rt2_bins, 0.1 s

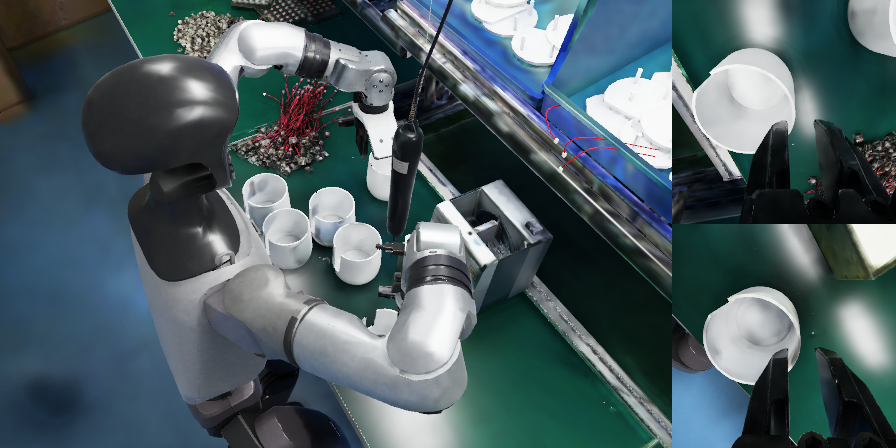R 212 -153 105, 8 11 -99, 82 -58 1, 17. L 330 159 101, -2 1 -100, -96 26 2, 16. Camera -65 -434 815, 30 54 -79, 87 -48 0

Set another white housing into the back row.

0 128 128 128 128 128 128 200 128 128 129 129 127 127 203
